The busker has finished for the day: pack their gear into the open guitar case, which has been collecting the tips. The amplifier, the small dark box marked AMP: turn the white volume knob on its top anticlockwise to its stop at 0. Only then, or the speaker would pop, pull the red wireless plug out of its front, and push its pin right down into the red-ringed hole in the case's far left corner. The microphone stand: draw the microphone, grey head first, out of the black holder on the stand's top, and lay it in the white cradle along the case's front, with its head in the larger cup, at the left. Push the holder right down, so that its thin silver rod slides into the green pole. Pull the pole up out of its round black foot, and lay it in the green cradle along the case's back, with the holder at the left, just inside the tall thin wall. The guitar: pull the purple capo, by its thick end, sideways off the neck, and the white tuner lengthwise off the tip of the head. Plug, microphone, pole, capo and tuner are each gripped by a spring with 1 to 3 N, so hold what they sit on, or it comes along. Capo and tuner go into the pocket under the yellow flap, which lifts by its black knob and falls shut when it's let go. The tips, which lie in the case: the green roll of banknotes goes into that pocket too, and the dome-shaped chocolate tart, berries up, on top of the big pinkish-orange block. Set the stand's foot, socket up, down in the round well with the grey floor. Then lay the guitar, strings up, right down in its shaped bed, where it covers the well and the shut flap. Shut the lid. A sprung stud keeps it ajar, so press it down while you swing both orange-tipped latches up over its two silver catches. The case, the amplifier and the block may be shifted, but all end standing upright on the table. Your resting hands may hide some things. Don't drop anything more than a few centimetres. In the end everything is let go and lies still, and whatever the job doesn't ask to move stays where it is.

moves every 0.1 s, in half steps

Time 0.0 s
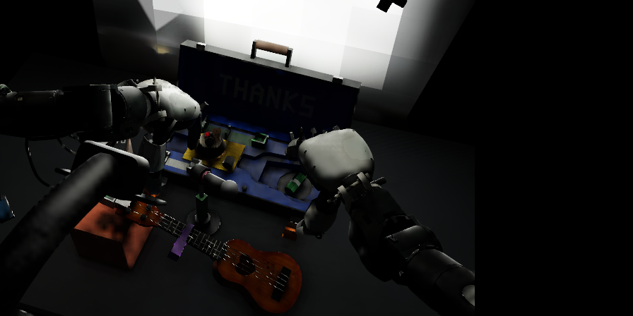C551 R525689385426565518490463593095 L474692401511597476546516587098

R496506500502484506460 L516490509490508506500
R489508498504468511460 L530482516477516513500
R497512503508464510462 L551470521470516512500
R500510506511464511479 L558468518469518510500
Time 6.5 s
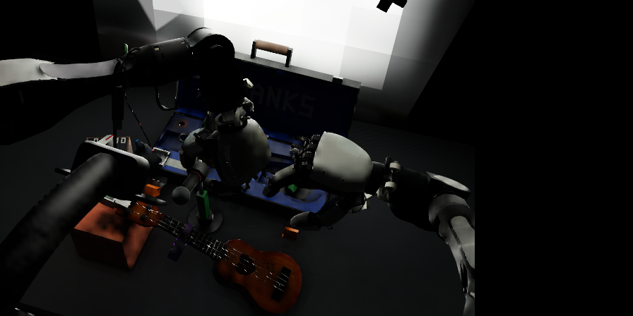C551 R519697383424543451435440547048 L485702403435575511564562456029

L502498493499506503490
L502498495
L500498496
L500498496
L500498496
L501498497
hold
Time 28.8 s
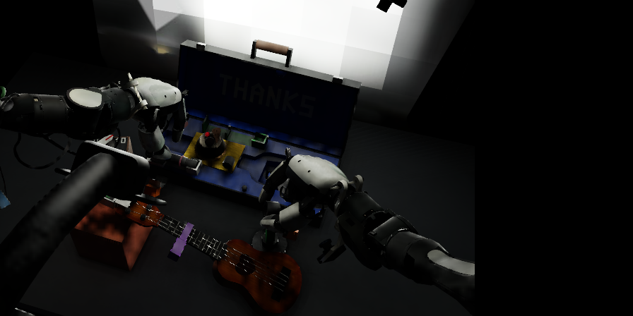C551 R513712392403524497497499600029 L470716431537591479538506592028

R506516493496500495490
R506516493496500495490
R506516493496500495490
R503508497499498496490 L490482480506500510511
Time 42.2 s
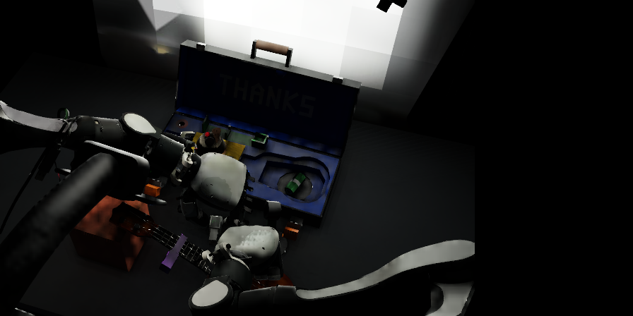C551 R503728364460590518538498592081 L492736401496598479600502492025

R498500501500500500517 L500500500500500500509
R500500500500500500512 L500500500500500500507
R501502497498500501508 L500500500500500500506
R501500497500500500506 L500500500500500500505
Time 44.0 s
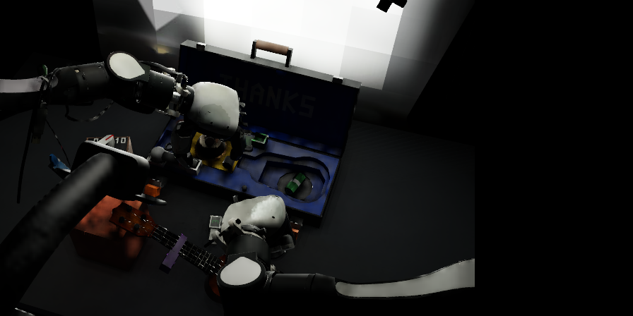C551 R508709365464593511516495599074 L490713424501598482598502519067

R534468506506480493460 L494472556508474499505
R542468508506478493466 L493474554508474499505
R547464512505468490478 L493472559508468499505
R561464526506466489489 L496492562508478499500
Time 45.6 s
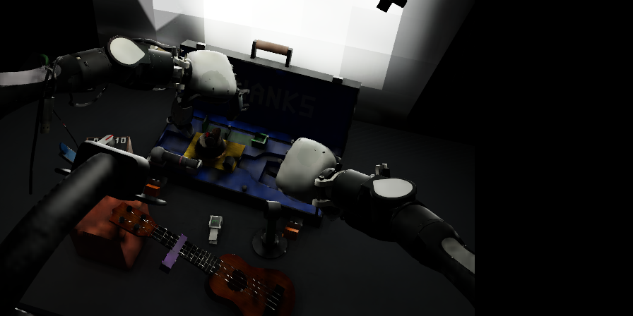C551 R535710398489599500429492570032 L488710441505599489591500541068

R515522545502478493500
R519522549502478493500
R520528557503470492500
R519524549503478492500
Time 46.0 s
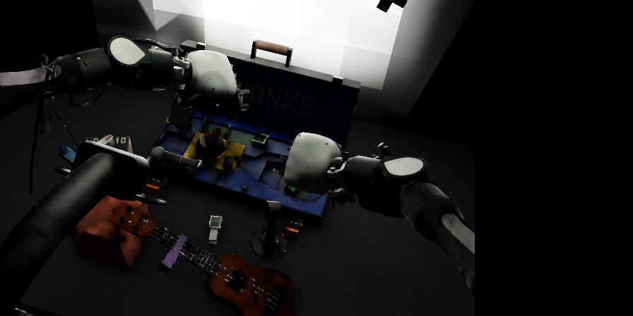C551 R539714408495600501418495557032 L488710441505599489591500540068

R519524544502482493500
R514526542502478493500
R515526544502478493500
R510520532500484496500
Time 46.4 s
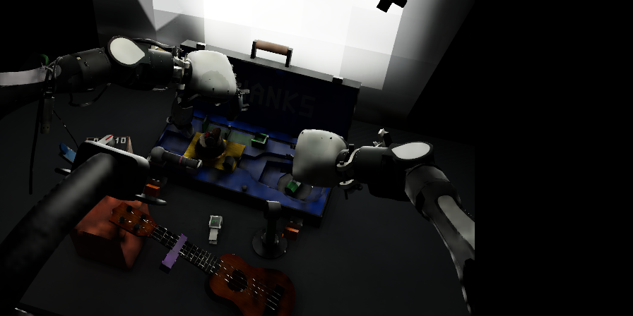C551 R542718415499600502411498545032 L488710441505599489591500540069

R507520523499490498500
R505522518499494498500
R504522511499494498500
R502518510
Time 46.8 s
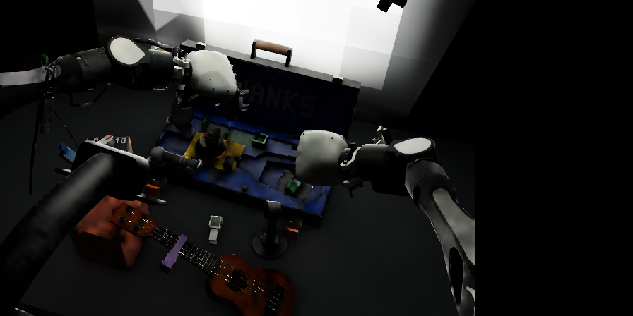C551 R543722418501600502409500541032 L488710441505599489591500540069

R501516508500496500500
R502516510501496497500
R501516508499496498500
R500514506500496500500
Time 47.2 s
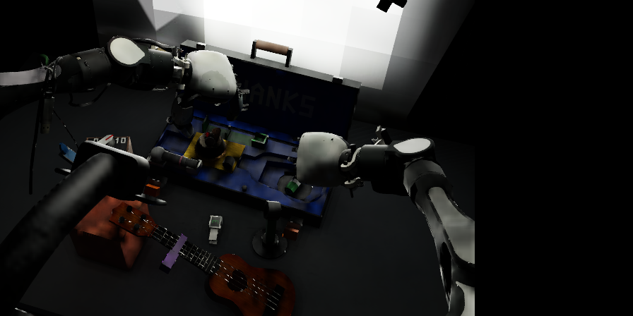C551 R543724420501600503408500539032 L488710441505599489591500540069

R501510504
R501506502
hold
hold
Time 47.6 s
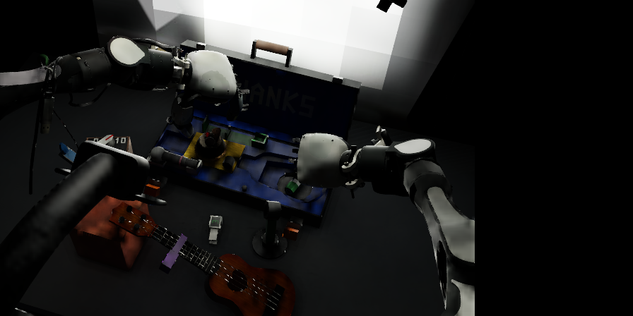C551 R544725420501600503408500538032 L488710441505599489591500540069

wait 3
L498520501
L497538499
R502512499 L497550497
R500526500 L499552496
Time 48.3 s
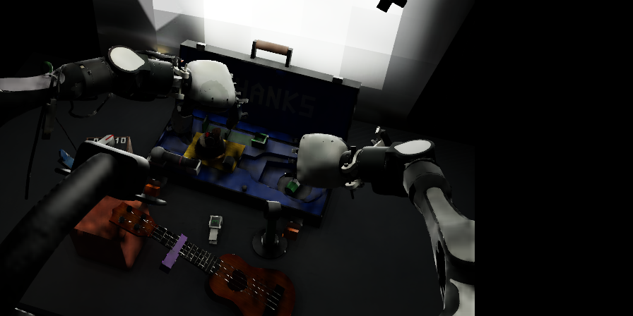C551 R543725420501600503407500538032 L488715441505599489592500539069

R499534498 L499550496
R499536498 L500548496
R497534499 L502532495
R500534500 L503514497
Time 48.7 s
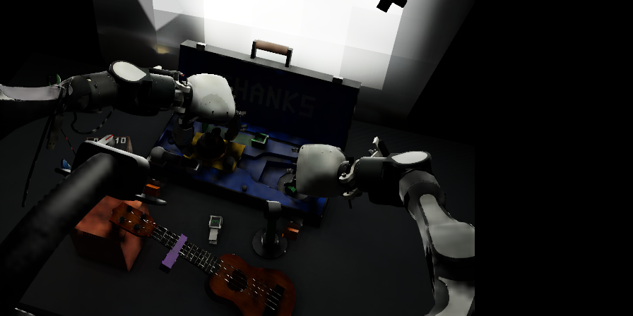C551 R544733420501600503407500538032 L488724440505599488592500540069

R500522500 L502502499498500501460
R500510500 L500498500500500500460
L501498502500500500470
L500498500500500500481
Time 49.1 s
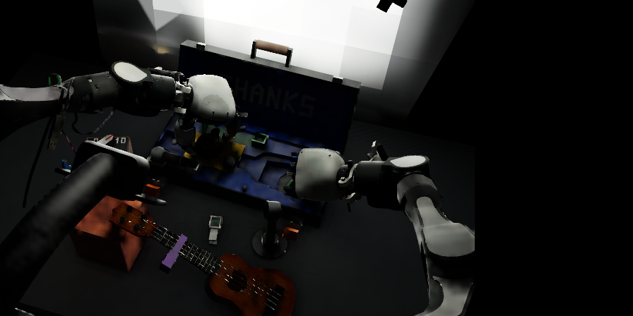C551 R544735420501600503407500538032 L488724440505599488592501540052

L501500502500500500481
L501498502500500500481
R500498500500500500475
R498500501500500500475
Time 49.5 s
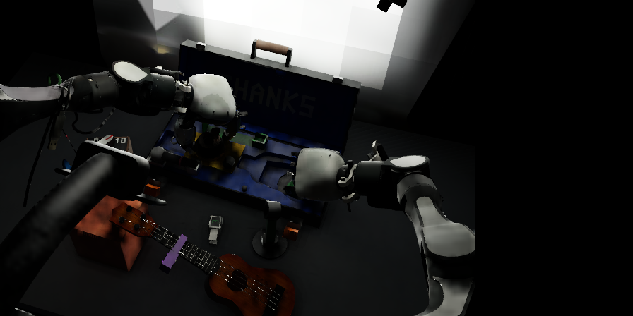C551 R544735420501600503407500538023 L488724441505599488592501540052

R500500500500500500484
R498498501500500500493
R498498501500500500493
R500500500500500500493
L498486501
L499474503
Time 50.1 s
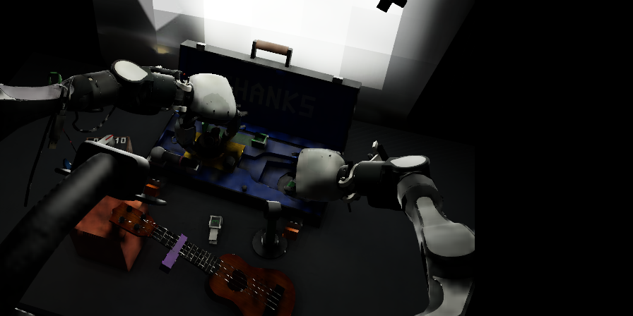C551 R544735420502600503407500538016 L488723440504599487592501540051

L500468504
L496476506
L495482504
L496484501
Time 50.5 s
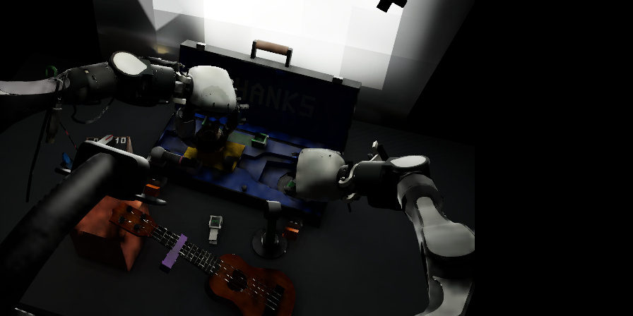C551 R544735420502600503407500538016 L488719440505599487592501540051

L499482503
L499482503
L498482501
L498484501
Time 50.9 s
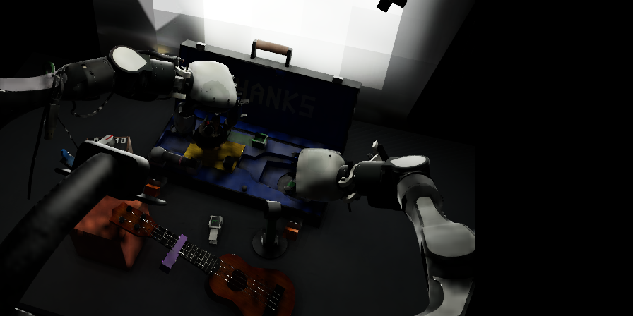C551 R544735420502600503407500538016 L488716440505599487592501540051

L497490503
L497496503
hold
hold
R511500496 L487480494502500495490
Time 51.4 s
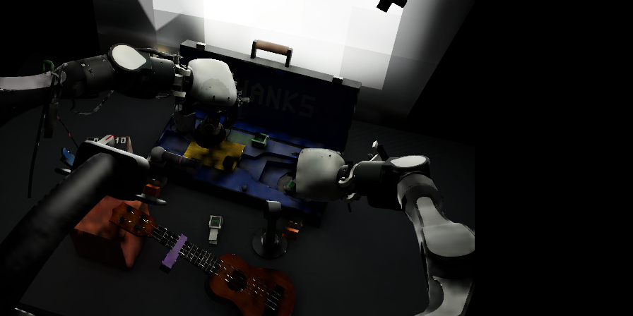C551 R544735420502600503407500538016 L488714440505599488592500539051

R525500493499500498490 L477462490505502490490
R526500490 L453460479501500487490
R532500490 L435470471500498489490
R539500489499502496490 L428478470499498492490
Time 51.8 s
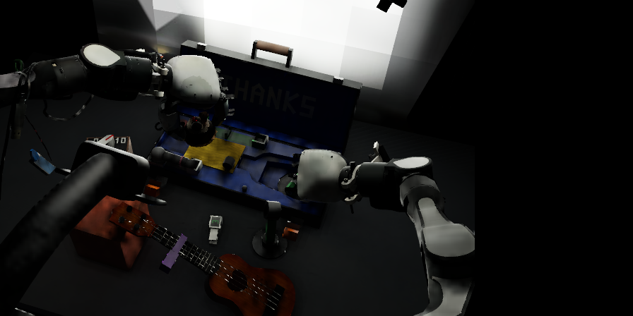C551 R544735419500600503407499536016 L482708435512599490593492536051

R545498489500504494490 L423484468498496494490
R551498489500506494490 L422484464498494494490
R557500487500506494490 L426484464499494496490
R561500487499506492490 L426484464499492498490
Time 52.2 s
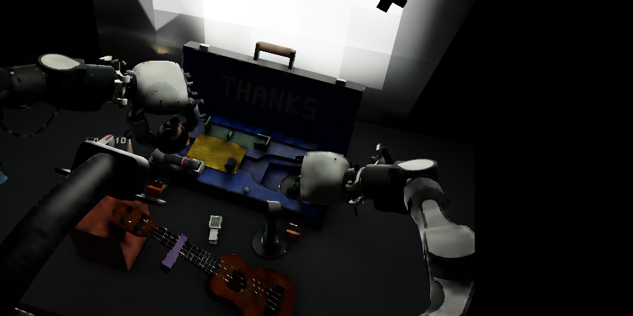C551 R545735418499600503407498536016 L471705429516598490592489537051

R568500487499506492490 L425484462500490500490
R570500488501508491490 L427486462498490501490
R575500488500508489490 L428486459498490501490
R577500488499510487490 L430486456499488503490
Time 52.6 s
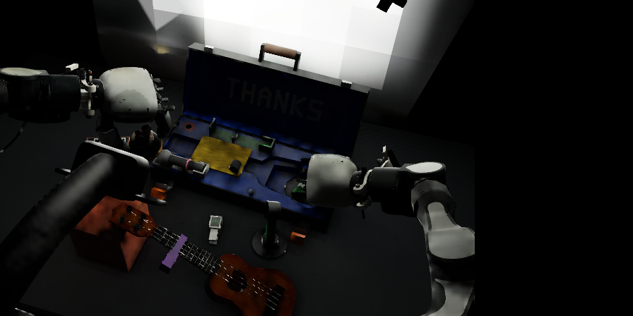C551 R547735417498600503406497535016 L460702422517598493590487541051

R577500489499510487490 L435486454497488503490
R581500488499510487490 L437488449498490505490
R584500489499510487490 L440490444497490508490
R586500488499512487490 L445490442495490508490
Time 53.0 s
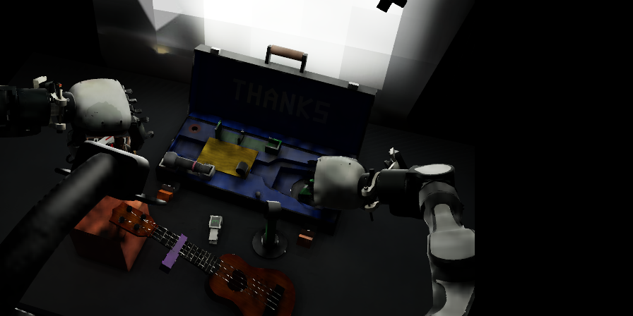C551 R550735415498600503406497534016 L449700413515599493588490546051

R584500489499512487490 L455494444497490510490
R580500491499512485490 L464496452497492508490
R580500491499512485490 L471498453494494507490
R578500491499512485490 L476500464496496506490
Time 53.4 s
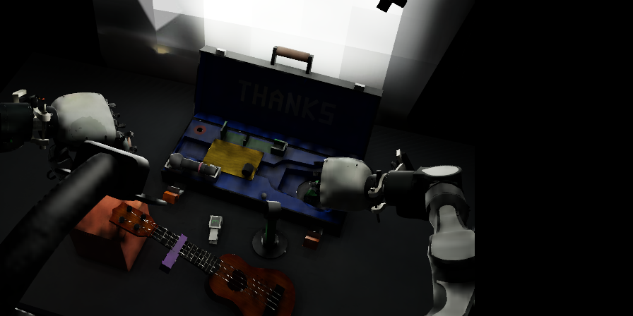C551 R553735415498600503406497535016 L443699403511599492586495550051

R578500491499512485490 L481500473498496505490
R574500491501510487490 L486500482
R574500491501510487490 L492504484
R576500490499512485490 L495510487497498503490
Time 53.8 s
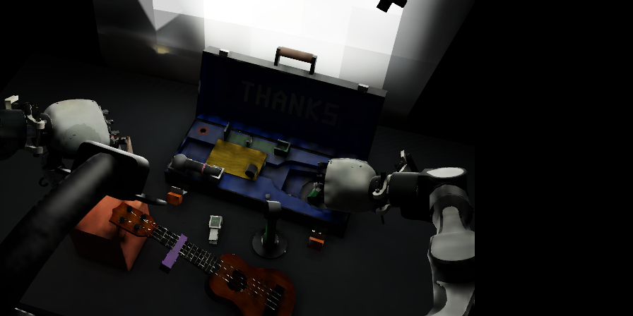C551 R555735414498600503406497535016 L440699401508599492586497552051

R577500489499512485490 L498512484494498502490
R579500489499512485490 L501512485
R580500491499512485490 L501514485497500503490
R578500491499512485490 L501512485
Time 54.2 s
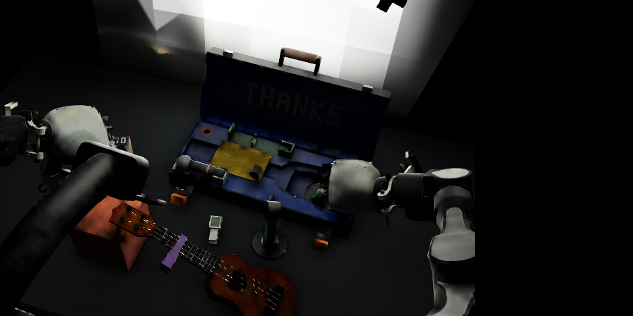C551 R557735413499600503406498535016 L440701398507599491585499553051

R572500492499512485490 L503508490
R566500494499510485490 L500504494
R564500494499510485490 L500502496
R564500494499510485490
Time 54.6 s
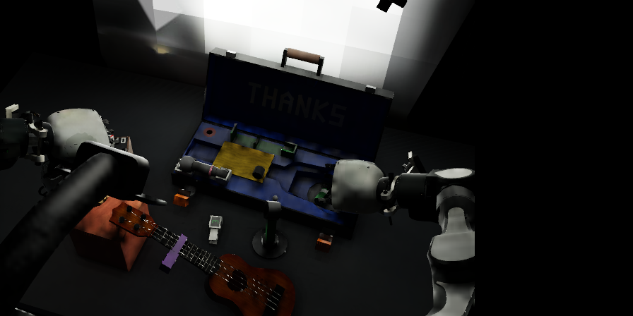C551 R558735413499600503406498535016 L440702398506599490585500553051

R562500493499510487490
R562500493501510487490
R560500494501510487490
R560500494499512485490
